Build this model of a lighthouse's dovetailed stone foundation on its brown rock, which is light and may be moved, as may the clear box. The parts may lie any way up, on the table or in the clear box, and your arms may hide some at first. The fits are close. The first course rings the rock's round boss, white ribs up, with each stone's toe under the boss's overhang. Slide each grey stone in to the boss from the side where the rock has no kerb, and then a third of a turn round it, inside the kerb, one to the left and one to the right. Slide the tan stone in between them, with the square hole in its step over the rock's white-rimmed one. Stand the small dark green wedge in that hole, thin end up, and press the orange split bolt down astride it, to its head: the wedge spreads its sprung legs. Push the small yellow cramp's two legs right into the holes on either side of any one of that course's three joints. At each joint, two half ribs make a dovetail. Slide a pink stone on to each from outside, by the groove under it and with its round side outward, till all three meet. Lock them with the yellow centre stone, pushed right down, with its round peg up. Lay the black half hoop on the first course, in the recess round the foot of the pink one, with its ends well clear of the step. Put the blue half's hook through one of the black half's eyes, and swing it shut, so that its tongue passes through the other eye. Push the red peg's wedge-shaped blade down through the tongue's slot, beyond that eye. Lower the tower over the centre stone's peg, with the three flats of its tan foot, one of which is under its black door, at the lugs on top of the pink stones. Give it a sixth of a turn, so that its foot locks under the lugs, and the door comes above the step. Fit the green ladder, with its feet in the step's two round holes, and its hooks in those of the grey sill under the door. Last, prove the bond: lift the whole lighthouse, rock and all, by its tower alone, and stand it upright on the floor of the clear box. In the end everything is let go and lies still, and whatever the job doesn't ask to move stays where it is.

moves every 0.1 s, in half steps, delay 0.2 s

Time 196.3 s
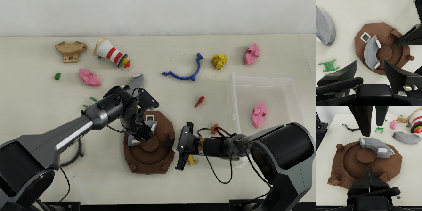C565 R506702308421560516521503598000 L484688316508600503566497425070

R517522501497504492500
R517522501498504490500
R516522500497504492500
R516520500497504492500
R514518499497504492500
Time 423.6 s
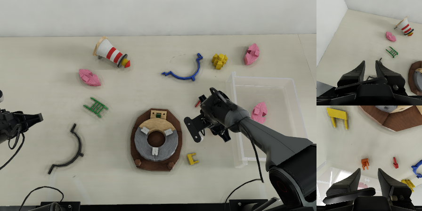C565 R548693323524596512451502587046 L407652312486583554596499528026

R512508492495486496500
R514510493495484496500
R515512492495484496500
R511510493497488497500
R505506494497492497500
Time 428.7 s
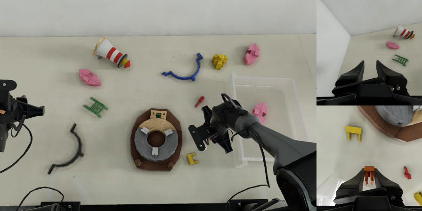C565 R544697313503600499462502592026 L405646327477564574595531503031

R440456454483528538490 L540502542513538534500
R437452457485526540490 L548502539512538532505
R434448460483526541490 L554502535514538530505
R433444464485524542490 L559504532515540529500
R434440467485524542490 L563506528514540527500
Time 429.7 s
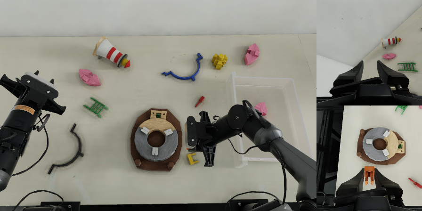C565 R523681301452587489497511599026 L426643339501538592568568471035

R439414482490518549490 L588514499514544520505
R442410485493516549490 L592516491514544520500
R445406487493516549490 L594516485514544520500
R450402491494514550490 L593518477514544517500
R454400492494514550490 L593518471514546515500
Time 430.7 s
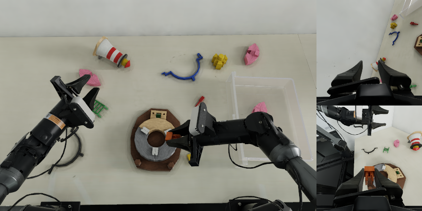C565 R507654300411545500514528595026 L459645333548522585529587461040

R487454494503502524490 L558520463506530505500
R490460494503500518490 L559520456508532506500
R492466494505498512490 L564520447509536505500
R492470491505496510490 L556520453507530504500
R492472491505496510490 L557520446506532502500
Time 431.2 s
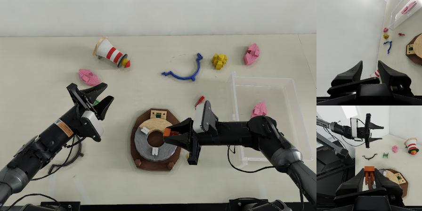C565 R506651300407538504516530594026 L470646325564518575518591462040

R492472491505496510490 L559520440506536502500
R494476492503496508490 L551520446504530501500
R495484493503496505490 L551518441507532501500
R497490497 L553520432507536501500
R498494499 L545518438506532500500
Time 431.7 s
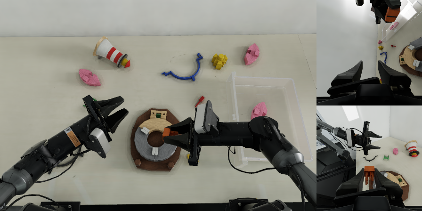C565 R505648299406534503513529595026 L482647314580514559509594466040

L542516439503530500500
L535516443501526498500
L533516446501524498500
L527516452501522498500
L519514466500516500500
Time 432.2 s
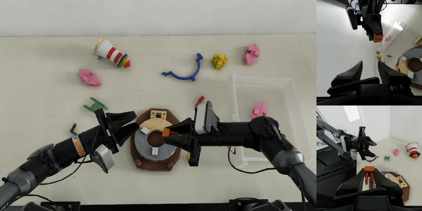C565 R505647299406534503513529595026 L489648303589510544505595469040

L516512472500512500500
L515514473498510499500
L515514473498510499500
L515514476498510499500
L513510479498508499500
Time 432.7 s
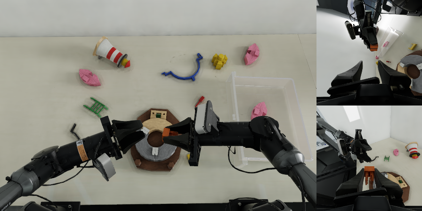C565 R505647299406534503513529595026 L492648299593509536502596471040

L511510481497508497500
L510510482496506499500
L507510485496504499500
L503512490
L502512494
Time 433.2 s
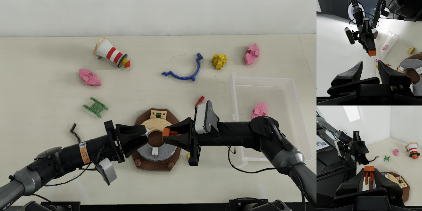C565 R505647299406534503513529595026 L494648296594508532502596471040

L501512496
L501510496
L501510496
L500508497
L500506497
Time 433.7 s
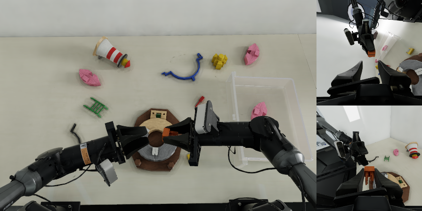C565 R505647299406534503513529595026 L494649296594508532502596471040

hold
hold
hold
hold
L518498500
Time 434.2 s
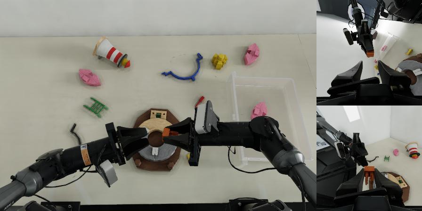C565 R505647299406534503513529595026 L494649295594508532502595470040

L534498500
L529498503
L526496512
L525496514503498503500
L525496514
L522496514
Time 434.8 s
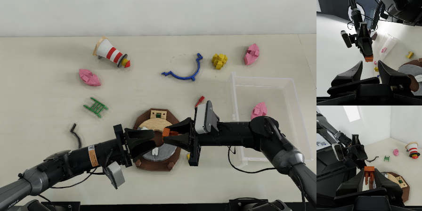C565 R505647299406534503513529595026 L501650294595508530502595469040

L520496514
L517494514
L514494512
L514496512
L515496513
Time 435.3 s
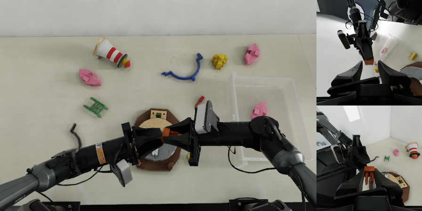C565 R505647299406534503513529595026 L504650295595509530501595469040

L514496512
L509494511
L505494510
L503494508503498500474
L502496507503500500474
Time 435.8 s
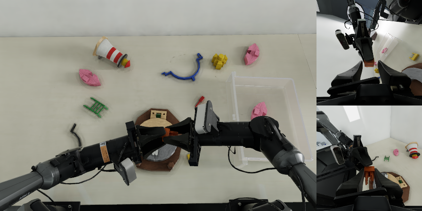C565 R505647299406534503513529595026 L506650296595509531501595469040

L502496507503500500487
L502498504500500500490
L503498503500500500490
L500498503500500500490
hold
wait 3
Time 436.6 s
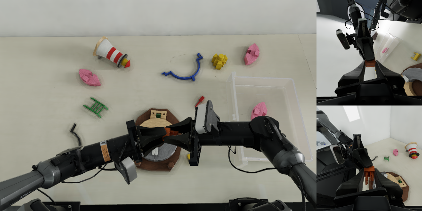C565 R505647300406534503513528595026 L506649297595508531502595470025

R498500499500500500514
R498500499500500500512
R500502500500500500507
hold
hold
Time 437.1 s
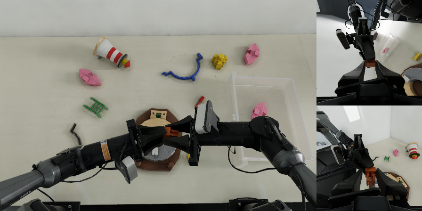C565 R505647299406533503513528595037 L506649297595508531502595470025

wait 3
R517496499
R534492497
R541490495504504495500
R541492493509506492500
R545496499510512488500
R553500506510518485500
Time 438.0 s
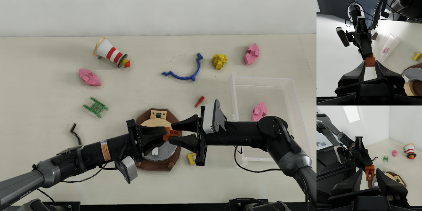C565 R510644299406533506515525596037 L506649297595508531502595470025

R565508513504524477500 L498508514505496510490
R572516517496530471500 L495518530512492520490
R575524520488532468500 L500530550518488531490
R576524525485534469500 L505534565523484538490
R576524528483536470500 L510538572525484542490
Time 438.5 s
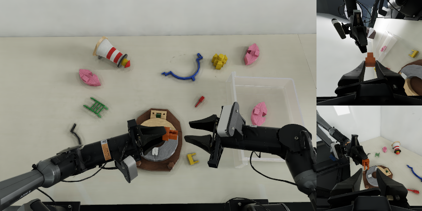C565 R522644301414546521533520592037 L505653300593515534494596473025

R576522528482538472500 L510542574525484545490
R576520528482540474500 L509540573522486545490
R578518529482542474500 L508540570522486545490
R579516528484542476500 L505540568519488545490
R580514529485544477500 L504540564518490547490
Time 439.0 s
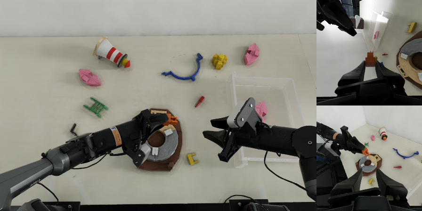C565 R536648304430564531557525578037 L506662314581536546466593487025

R583510529487546478500 L502540559515492547490
R583506529488546480500 L502540557515492547490
R586504529488548480500 L498540551514494549490
R587502527491548479500 L497538547512496550490
R589500526493550481500 L495538543510496550490
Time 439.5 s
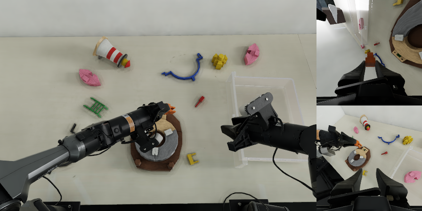C565 R551651308449577539579524556037 L505671326564554555438578494025

R590498524494550482500 L494538537508498552490
R590496524497550482500 L492538530507500551490
R591494523499550483500 L491536526507502553490
R591490523501550483500 L490536521504502554490
R592488521501550483500 L489534517501504554490
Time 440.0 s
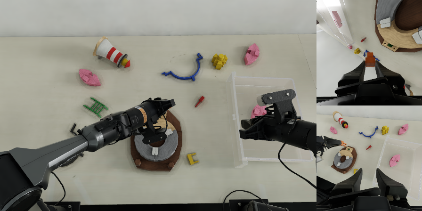C565 R566651310472584546595518526037 L503678333541570558415553496025

R591488520504550483500 L487534510497506553490
R588488517506546484500 L487532502495506549490
R568490516505534488500 L490524499496506536490
R558492515505530488500 L493520496495506530490
R554494514506526490500 L494518495495506527490
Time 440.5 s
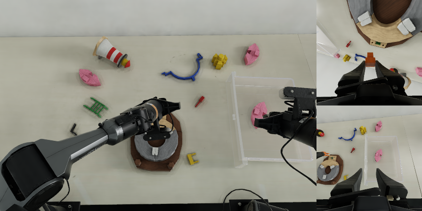C565 R581649311494586551599510496037 L500685335518581556402522500025

R554496514508526488500 L494516495495504527490
R546496513506522490500 L494514495496504523490
R538502511505518491500 L497512495497504519490
R532508509504514493500 L497512495497504516490
R529512509505510494500 L498512496497504516490
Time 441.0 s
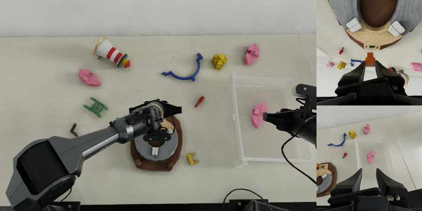C565 R588649312505585553598506481037 L498688335507584553400507501025

R528514508505510494500 L498512496497504513490
R528516508504510493500 L497510495497504513490
R525512508504508493500 L498508496498504512490
R520508507504506493500 L500504497498502509490
R515504507502504494500 L500500497499502507490
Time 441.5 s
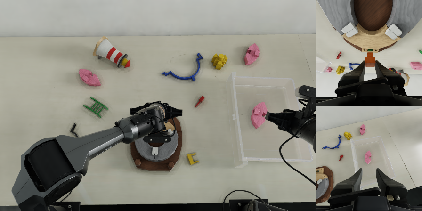C565 R591651312509584553597505476037 L498690334502585552400501504025

R515502507502502494500
R512500508
R511500509
R510500506
R506502502
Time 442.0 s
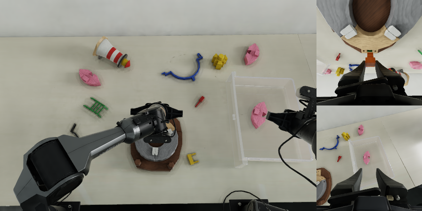C565 R592651313511583554597504474037 L498690334501585552400499504025

hold
hold
hold
hold
hold
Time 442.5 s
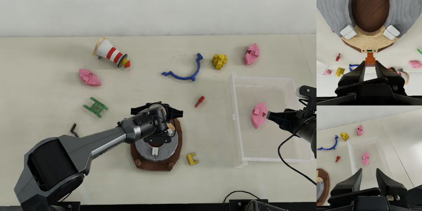C565 R593652313512584553597503474037 L498690334500586552400498504025

L500506500498500499490
L500512497497500497490
L498516499
L496518499
L497520500
L497520500
L497518500
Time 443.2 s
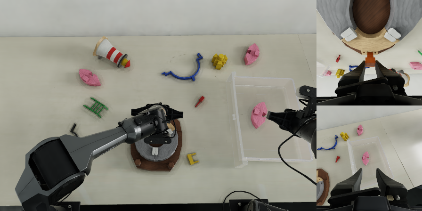C565 R593652313512584553597503474037 L498692333500586550400498505025

L496516502
L496516502
L496516502
L496512502
L496510502
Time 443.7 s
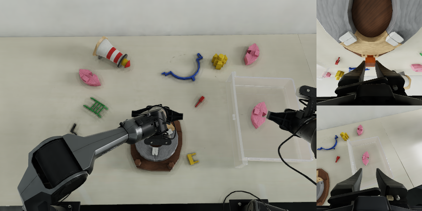C565 R593652313512584553597503474037 L498694333501587550400498505025

L496510502
L496508502
L496508502
L496508502
L496506502
L497506500
L497502500
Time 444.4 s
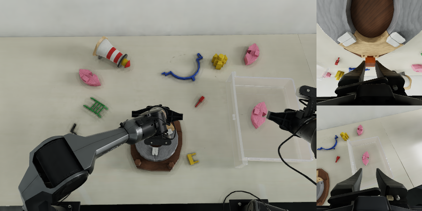C565 R593652313512584553597503474037 L498695333501586550400498505025

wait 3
L498502499
L500504497
L501504498
L503504497503502500490
L503504497
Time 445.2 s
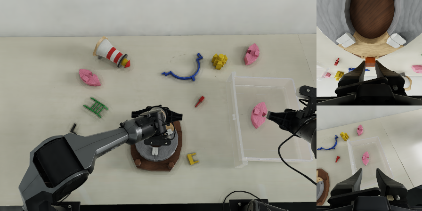C565 R593652313512584553597503474037 L498696333501586550400499505025

hold
L501506498
L501510498
L503516500
L503518500
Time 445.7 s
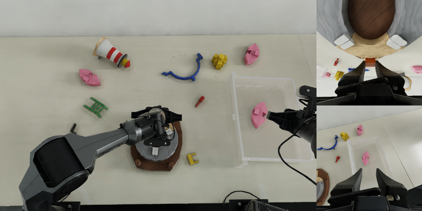C565 R593652313512584553597503474037 L498697333502586551400499505025

L501514498
L501514498
L503514497
L503514497
L503514497
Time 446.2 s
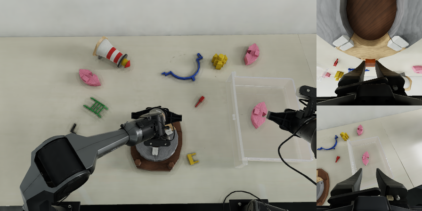C565 R593652313512584553597503474037 L498697333501585552400499505025

L503514497
L503514497
L503512497
L501510498
L501512498
L501512498
L503510497
L503512497
L501510498
L501510498
L501510498
L503512497
L498500499
L496490502500498500490
L496490502
L497492500
L497492500
L497492500
L497492500
L497492500
L497492500
L497492500
L499492502
L499492502
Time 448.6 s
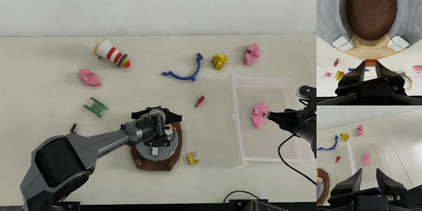C565 R593652313512584553597503474037 L498698334502585552400499505025

L499492502
L499492502
L499494502
L499494502
L499494502
